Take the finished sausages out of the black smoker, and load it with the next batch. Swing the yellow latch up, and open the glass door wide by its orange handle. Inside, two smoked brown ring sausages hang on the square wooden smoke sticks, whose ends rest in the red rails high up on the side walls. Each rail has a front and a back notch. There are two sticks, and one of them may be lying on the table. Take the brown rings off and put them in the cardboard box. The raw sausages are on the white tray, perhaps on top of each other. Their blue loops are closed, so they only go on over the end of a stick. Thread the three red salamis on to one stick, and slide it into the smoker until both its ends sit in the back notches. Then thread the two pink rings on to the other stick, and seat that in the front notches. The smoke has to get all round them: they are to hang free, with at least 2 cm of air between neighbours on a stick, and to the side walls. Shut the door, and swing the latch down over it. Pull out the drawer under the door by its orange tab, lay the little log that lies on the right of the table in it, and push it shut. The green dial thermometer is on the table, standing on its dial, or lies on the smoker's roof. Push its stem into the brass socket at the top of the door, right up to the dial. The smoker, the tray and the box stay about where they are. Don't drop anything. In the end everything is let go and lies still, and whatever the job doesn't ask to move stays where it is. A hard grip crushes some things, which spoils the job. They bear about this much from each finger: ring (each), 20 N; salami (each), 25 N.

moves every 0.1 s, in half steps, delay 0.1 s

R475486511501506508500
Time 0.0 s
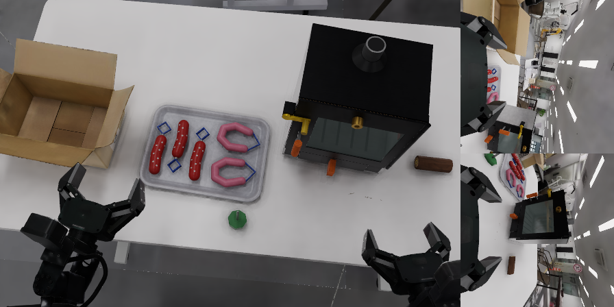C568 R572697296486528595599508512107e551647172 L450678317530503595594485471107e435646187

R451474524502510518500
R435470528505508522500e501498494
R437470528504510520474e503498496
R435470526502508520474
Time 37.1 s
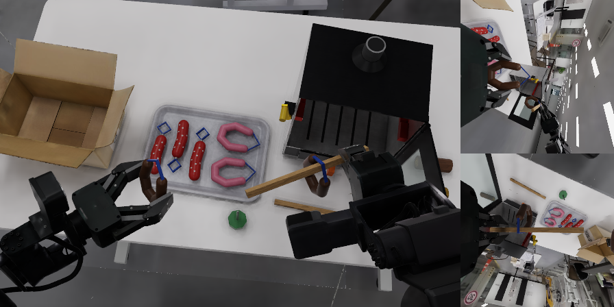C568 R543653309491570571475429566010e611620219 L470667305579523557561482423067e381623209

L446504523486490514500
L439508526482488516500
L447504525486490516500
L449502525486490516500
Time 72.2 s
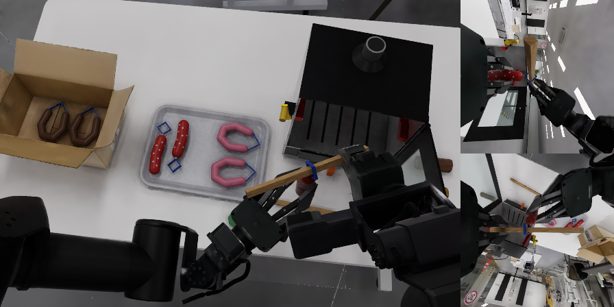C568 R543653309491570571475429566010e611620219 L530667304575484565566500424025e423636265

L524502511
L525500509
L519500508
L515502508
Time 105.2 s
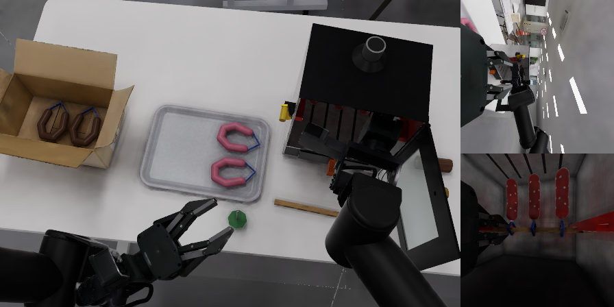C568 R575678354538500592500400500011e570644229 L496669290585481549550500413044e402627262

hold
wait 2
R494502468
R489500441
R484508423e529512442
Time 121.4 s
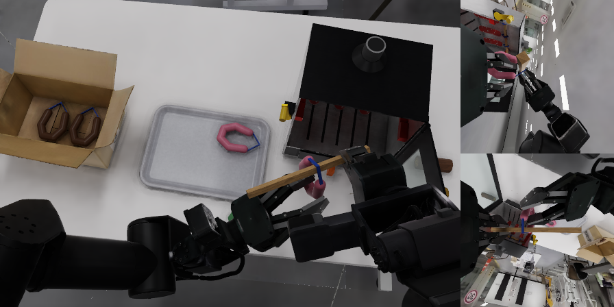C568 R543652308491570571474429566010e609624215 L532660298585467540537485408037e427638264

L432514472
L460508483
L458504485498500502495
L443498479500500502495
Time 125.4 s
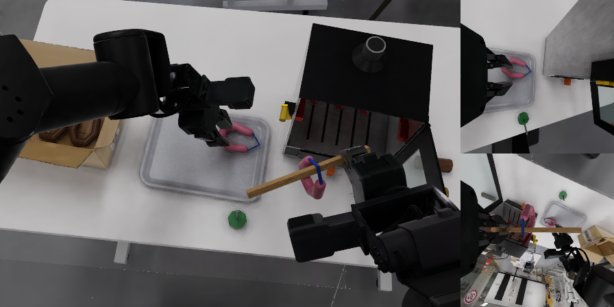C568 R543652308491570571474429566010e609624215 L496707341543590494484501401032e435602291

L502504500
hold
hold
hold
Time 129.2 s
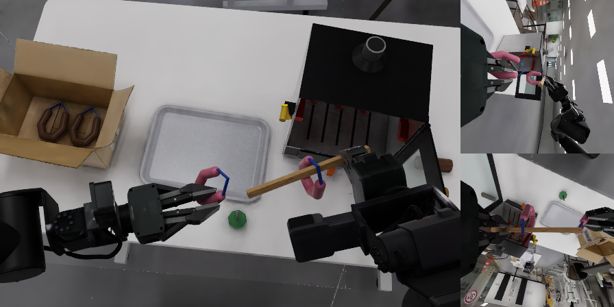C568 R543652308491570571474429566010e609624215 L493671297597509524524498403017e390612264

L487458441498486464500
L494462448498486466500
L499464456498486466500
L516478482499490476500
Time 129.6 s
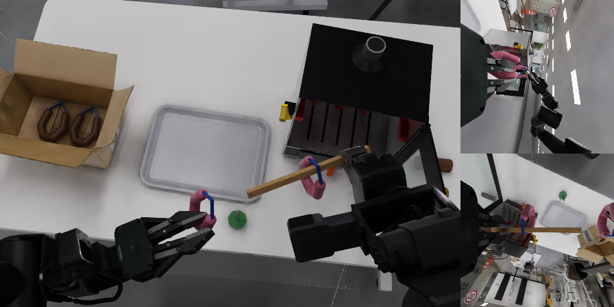C568 R543652308491570571474429566010e609624215 L491661284592481534533489406017e392620257

L529496502499494488500
L526494513501496492500
L521496509501498494500
L517496510
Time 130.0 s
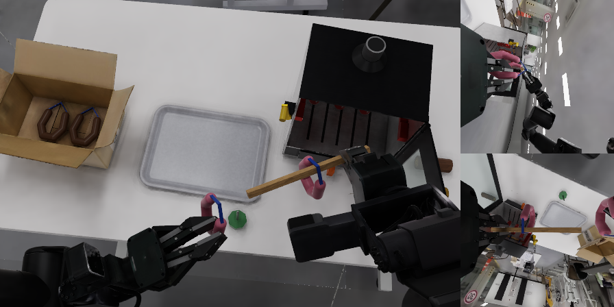C568 R543652308491570571474429566010e609624215 L495659283589473537535486407017e397627256

L513496510500498496500
L511496511e507512491
L513496510500498496500e507514489
L511496511499496494500
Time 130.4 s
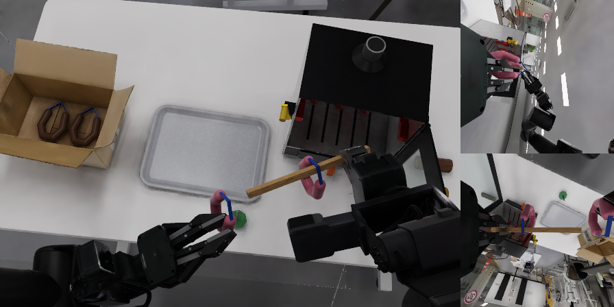C568 R543652308491570571474429566010e609624215 L498659284588471538535485407017e399629256

L509496507
L503498506
L499498504
L499496504
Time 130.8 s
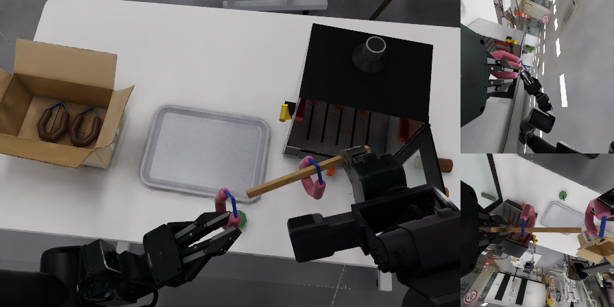C568 R543652308491570571474429566010e609624215 L500659285587469538535484408017e400631255

L499496504
L499496504
L499496504
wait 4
L526500511503502496500
L551502520509504491500
L567502524507504493500
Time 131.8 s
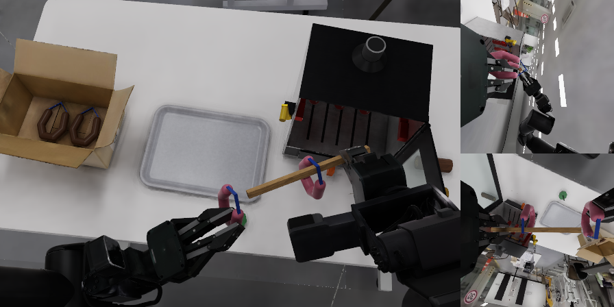C568 R543652308491570571474429566010e609624215 L503659287586466538534485407017e403632256

L567502524
L563508520
L559514521
L536512512500500502520
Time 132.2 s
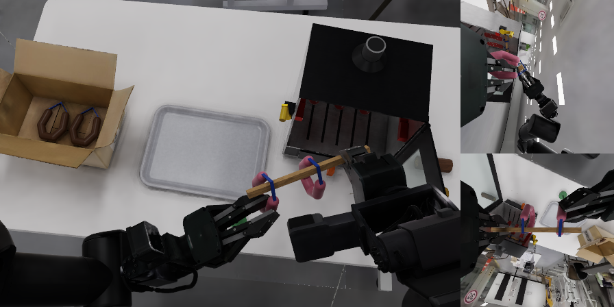C568 R543652308491570571474429566010e609624215 L516660292586464536533486407017e414637259

L512504502500500502520e505506493
L500502500500500502515
hold
L500504498
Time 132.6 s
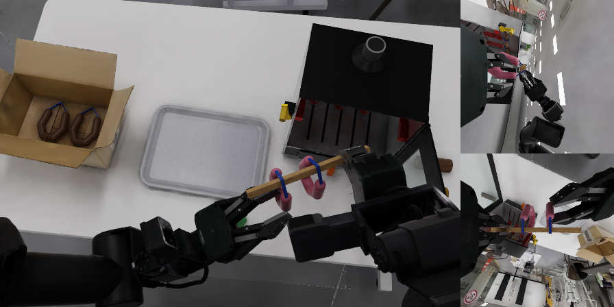C568 R543652308491570571474429566010e609624215 L518660293586464536533486407036e417638259

L502504498
L502504498
L474508487
L445510477
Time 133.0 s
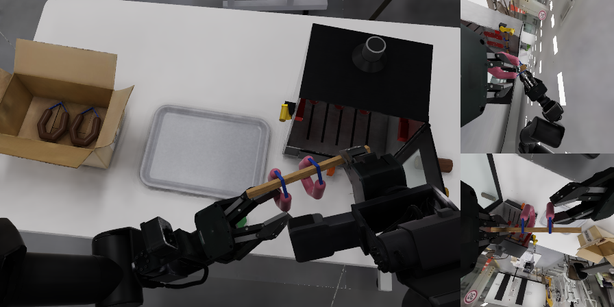C568 R543652308491570571474429566010e609624215 L518660293586464536533486407037e416638258

L430514472
L455508479
L453508492
L437506500
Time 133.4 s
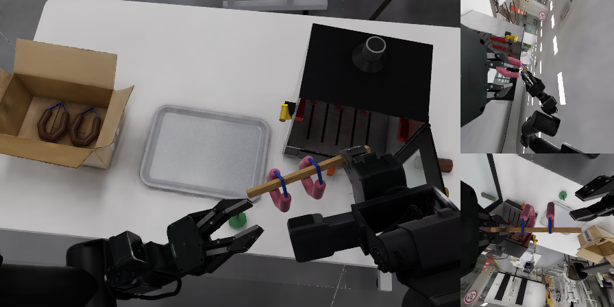C568 R543652308491570571474429566010e609624215 L507662288586464536533486407037e410637255

L426514503e465494474
L454510500e474500473
R508508499508506501490 L451510510
R516516500516512502490 L439510516
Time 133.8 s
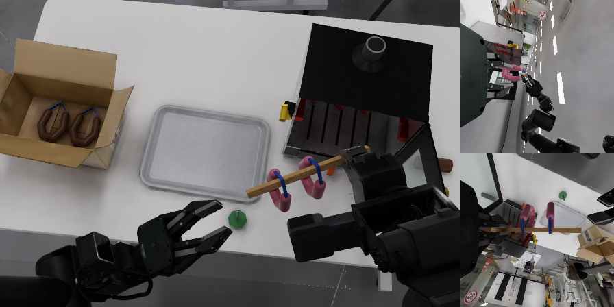C568 R543652309492568573475428565010e609625214 L495664289586465536533486407037e404635251

R517528494516514502490 L430518517
R511524493510510501490 L455512510e485500480
R509524493508508501490 L457510509e483500474
R514520498516512502490 L438512520
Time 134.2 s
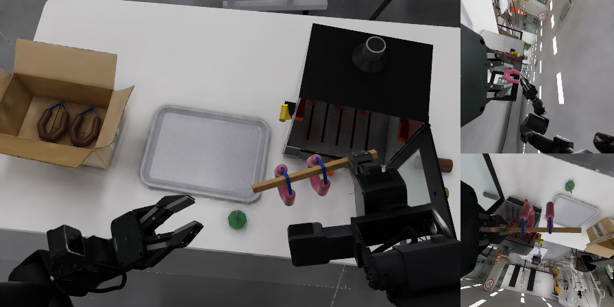C568 R546655309497559580481421558010e607627209 L484667292587465535532486406037e401634250

R516526496518514502490 L430514519
R509522493510510501490 L455510510
R511522495510510501490 L455510510e487502473
R514518498516512502490 L440510518e484502468
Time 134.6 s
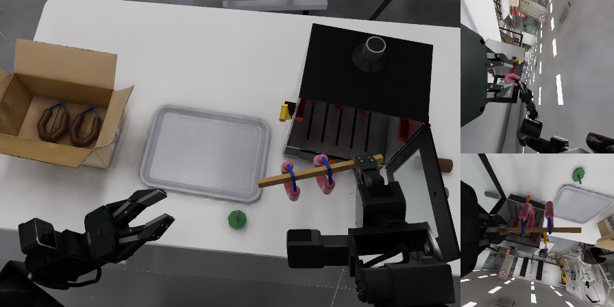C568 R550658308504549587486414549010e604631205 L473669294587465535532486406037e398634247

R515528494516514502490 L426514523
R509520495510510503490 L451510514
R515526494516512502490 L482504504
R526528499529520502490
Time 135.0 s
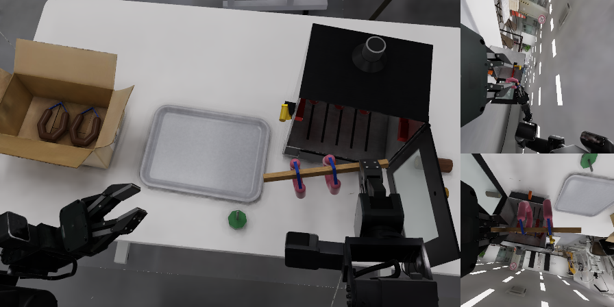C568 R553661308511538592491408539010e600635201 L462671297586465536533486407037e396634242

R529544492527524503490
R529540492527524503490
R529540492529524502490
R530538494529524502490
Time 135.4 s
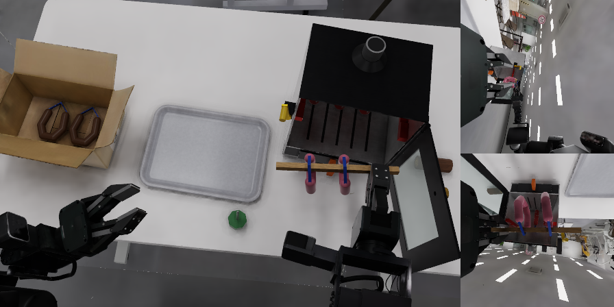C568 R559667308526516595497402517010e590642196 L462671297586465536533486407037e396634242

R530536512523520503490
R528530527516514502490
R524518529512510500490
R516510528506506501490 Le501504490
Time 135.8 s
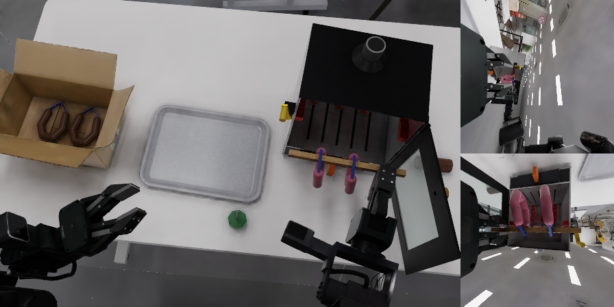C568 R563673310536502593499400503010e580647194 L462671297586465536533486407037e396634242

R509502527 Le500504488
R507500525 L496500502
R504500520
R504498518
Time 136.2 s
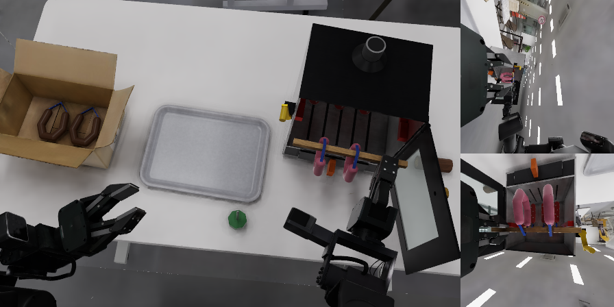C568 R566675315538500592500400500010e577648197 L462671298586465536534486407037e396634241

R502500518
R504500518
R504500516
R503498510
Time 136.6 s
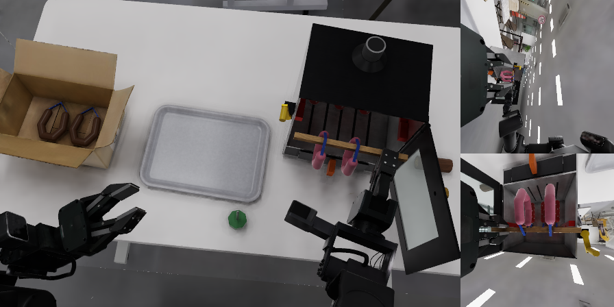C568 R566675318538500592500400500010e576648199 L462671298586465536533486407037e396634241

R501498506
hold
hold
hold
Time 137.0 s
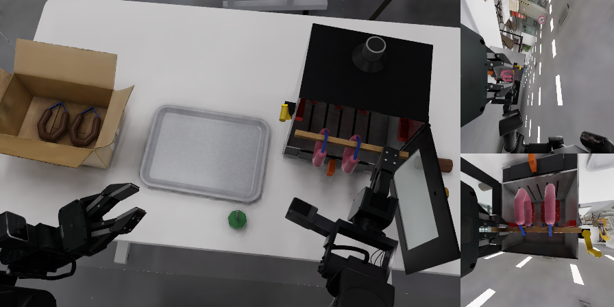C568 R567675319538500592500400500010e576648200 L462671298586465536533486407037e396634241

hold
hold
hold
hold
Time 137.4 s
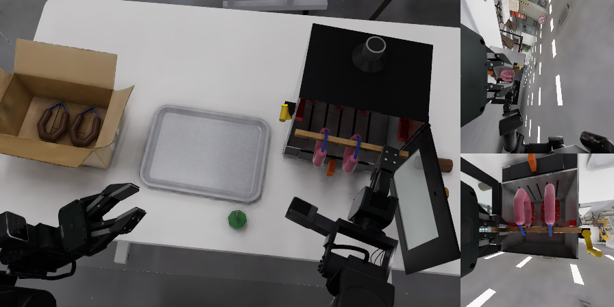C568 R567675319539500592500400500010e576648200 L462671298586465536533486407037e396634241

hold
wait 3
R504500516
R508500533
R512496545
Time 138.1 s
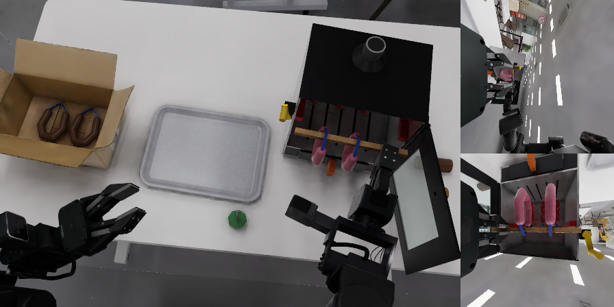C568 R567676321538500592500400500010e576648202 L462671298586465536533486407037e396634241

R512496549
R513496553
R513496555
R512496547
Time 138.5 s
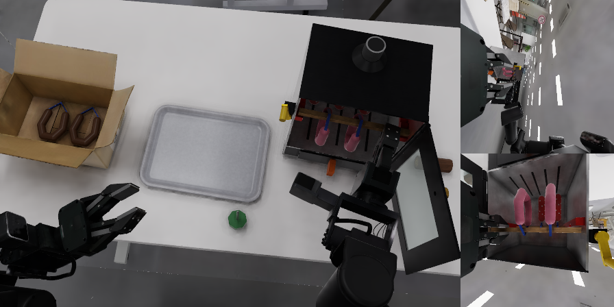C568 R569676331538500592500400500010e575648209 L462671298586465536533486407037e396634241

R509498537
R504510520
R503518508
R502516500498500500514
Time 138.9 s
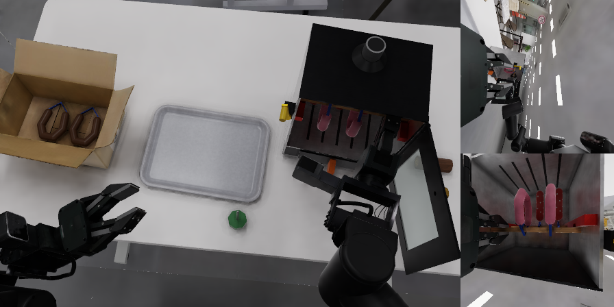C568 R571677338538500592500400500010e573648214 L462671298586465536533486407037e396634241

R500504500500500500510
R500502498500500500508
R500502498
hold
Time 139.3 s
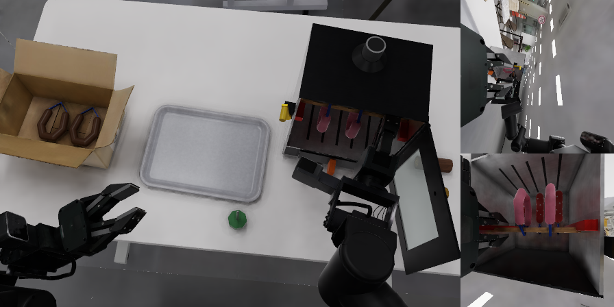C568 R571678338538500592500400500019e573648214 L462671298586465536533486407037e396634241

hold
R494500468
R489500441
R483506426
R488506449
R486506449498498502500
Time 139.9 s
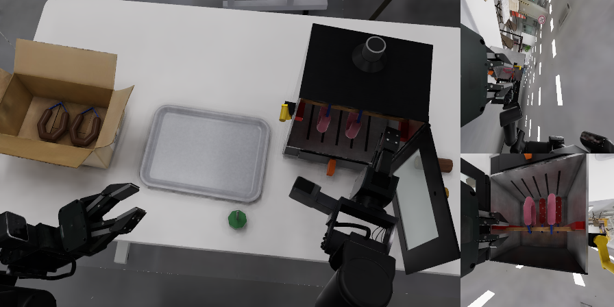C568 R569678328539500592500400500019e574649206 L462671298586465536533486407037e396634241

R484498437501498506500
R481504426499496508500
R490504451
R490504455498494516500
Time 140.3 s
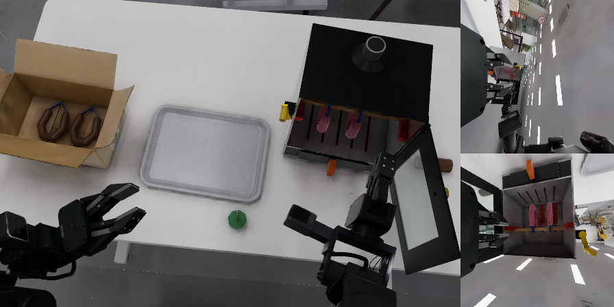C568 R566678317537502593504400500019e576648197 L462671298586465536533486407037e396634241

R483502446500488530500
R482506434498486534500
R486506433498488534500
R486502435499488536500
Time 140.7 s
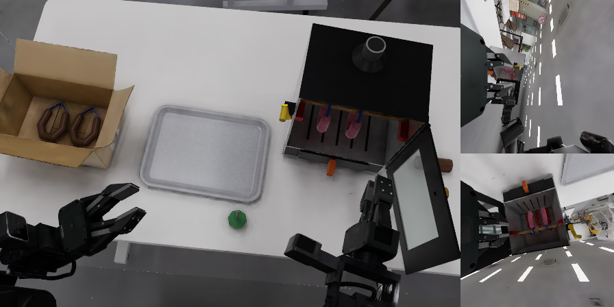C568 R561679305528510596526403503019e581644184 L462671298586465536533486407037e396634241

R486504435498488534500
R486504435498488534500
R484504434498486534500
R494504436496486535500
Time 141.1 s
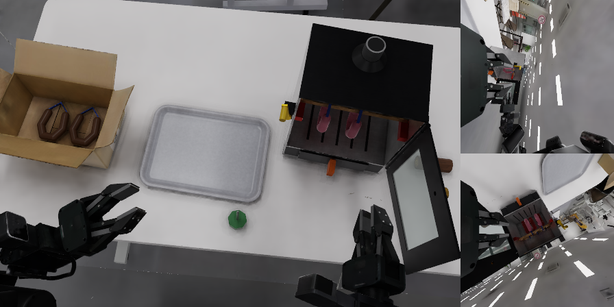C568 R558680294516516597548413506019e587638173 L462671298586465536533486407037e396634241

R502508437494486533500
R521506443490488532500
R533508445486486532500
R546506452485486528500
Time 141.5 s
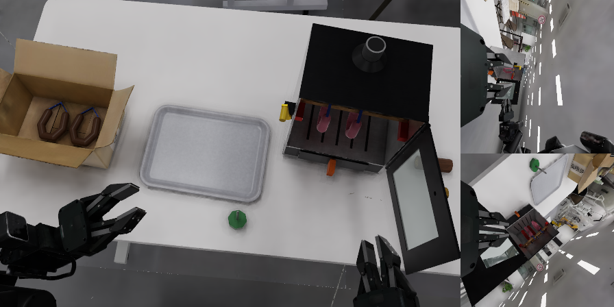C568 R558681281499524597571432517019e598624164 L462671298586465536533486407037e396634241

R555512453483486526500
R557514453483484528500
R556514451483484528500
R557516453481484527500
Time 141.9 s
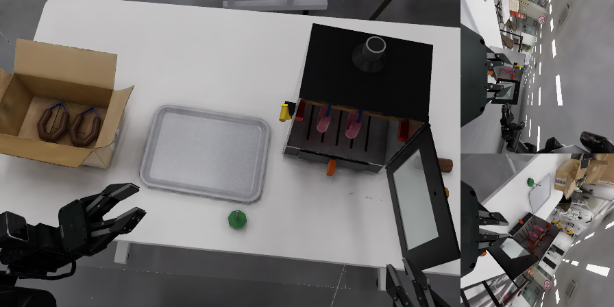C568 R568682272481532593582453532019e609610164 L462671298586465536533486407037e396634241

R555516455481484527500
R557514471483482524500
R557516485483478522500
R553514507486478518510
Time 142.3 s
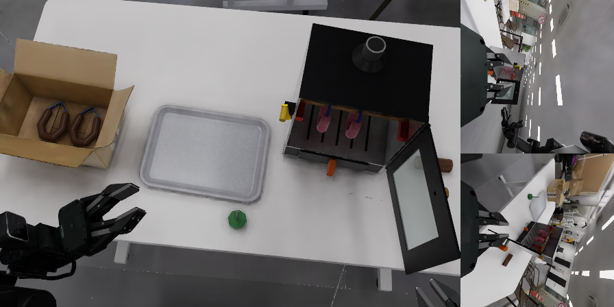C568 R578684264462538584584478549019e616601169 L462671298586465536533486407037e396634241

R547512520490480513510
R535506524491484511506
R522502517497492504500
R516502512498494502507
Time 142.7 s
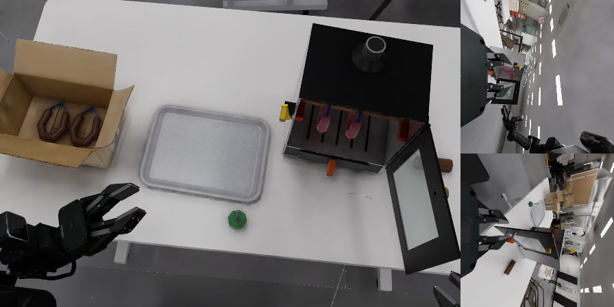C568 R586686267447539575579491561028e618603174 L462671298586465536533486407037e396634241

R515504510495492505507
R518504514495492505505
R516504512497494504500
R513504510497494504500
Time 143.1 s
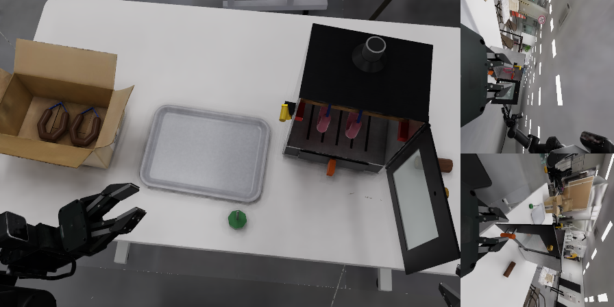C568 R589687269441540570575496566034e618605176 L462671298586465536533486407037e396634241

R513504508497494504500
R513502510499494504500
R511504509
R507502507
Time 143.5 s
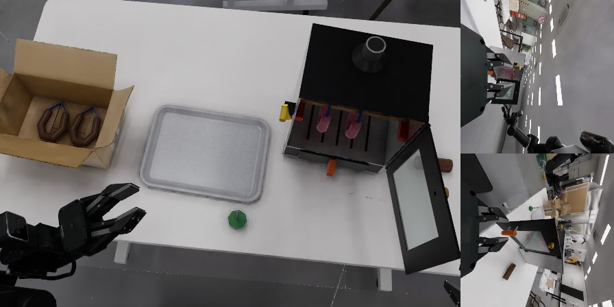C568 R591687270436539566572499570035e617608178 L462671298586465536533486407037e396634241

hold
hold
hold
R488512516498498500500
R476520531
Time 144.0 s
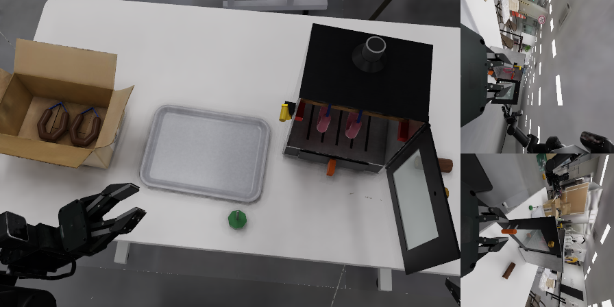C568 R591688271436540566572500570035e616609178 L462671298586465536533486407037e396634241

R471518542
R473518544502498500500
R483510526500498500474
R495500511500500500474
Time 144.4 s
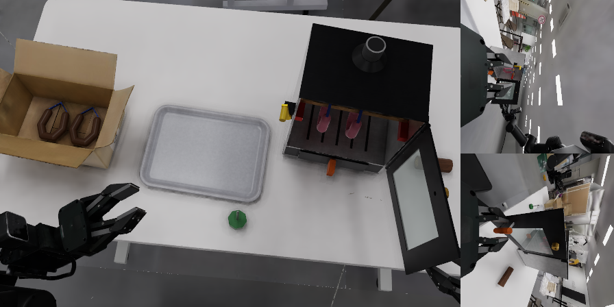C568 R586692278435540565571500571030e614616181 L462671298586465536533486407037e396634241

R500500502500500500483
R500496502502500502492
R500496502502500502493
R500496502502500500493
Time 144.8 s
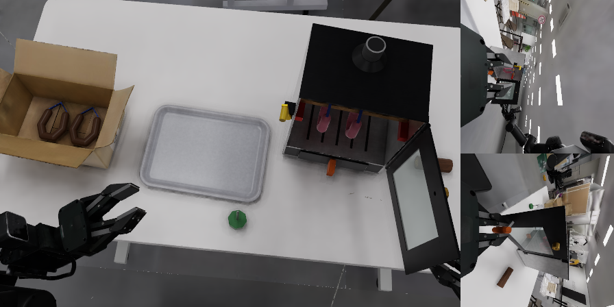C568 R586693278435540565571500571015e613617181 L462671298586465536533486407037e396634241

R500496502502500500493
R480496499502506500490
R459496497502512502490
R441496497502518504490
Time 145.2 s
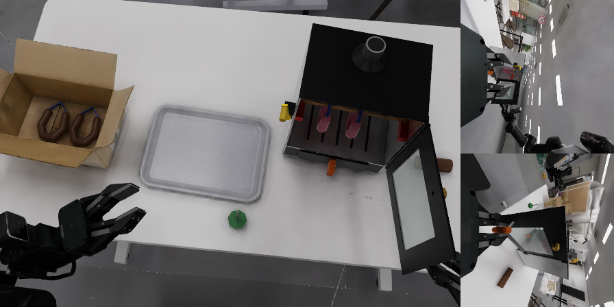C568 R583693278437540567573500568015e613616180 L462671298586465536533486407037e396634241

R432496500502522504490
R439496499502518502490
R440496505502518502504
R429496511504518503500
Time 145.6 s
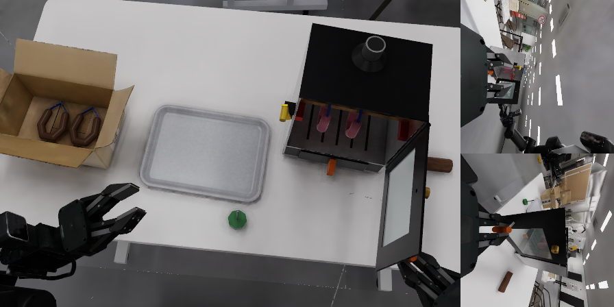C568 R572693278448538576583500556014e611617175 L462671298586465536533486407037e396634241

R435496510504516503490
R438496518502516504490
R431496525502518502490
R440496524504516501490
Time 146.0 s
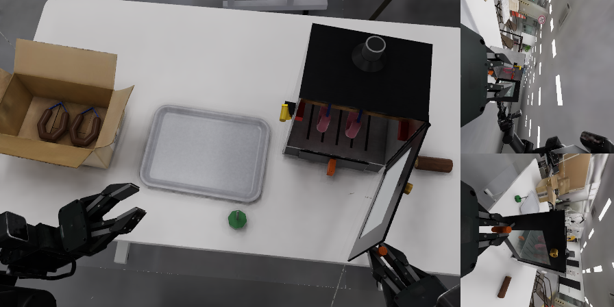C568 R560692281459536584590500544015e605622172 L462671298586465536533486407037e396634241

R443496529504516503490
R438496538504520501490
R446496535504516501490
R449496541504516501490
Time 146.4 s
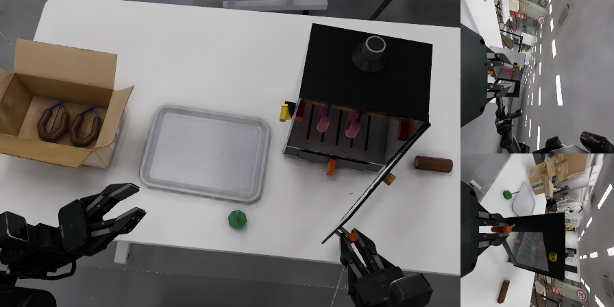C568 R549692288471534589595500531015e595631171 L462671298586465536533486407037e396634241

R446498549504520501490
R453496544502516502490
R460496547504516501490
R459498558504520501490e423544530
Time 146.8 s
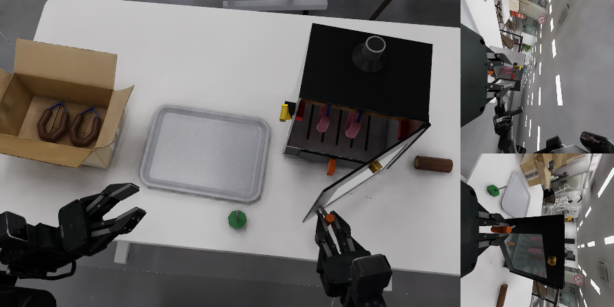C568 R540692296483532593598500518015e584640175 L462671298586465536533486407037e396634241

R464498553504518501490
R470496554504518501490
R470498564504520500490
R475498558502518500490
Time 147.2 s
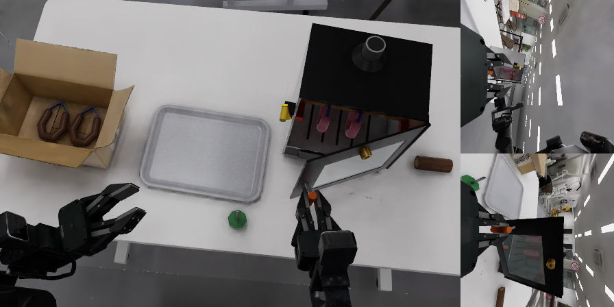C568 R534692307497530595600500504015e571647181 L462671298586465536533486407037e396634241

R481498561502518500490
R486498568504520500490e465516573
R490498562504518500490e481510573
R495498553504514500490
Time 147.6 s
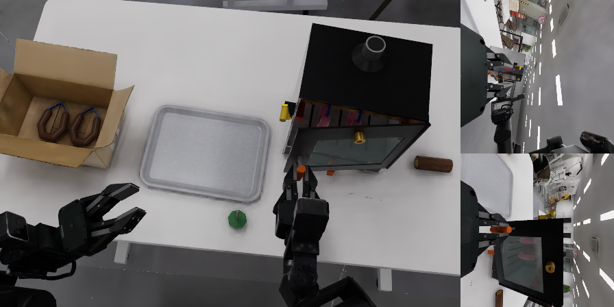C568 R531692318509528596600500490015e561651191 L462671298586465536533486407037e396634241

R498498549502514500490
R501498542502512500504e493500553
R503498538502510500500e505498554
R501498524501504496490
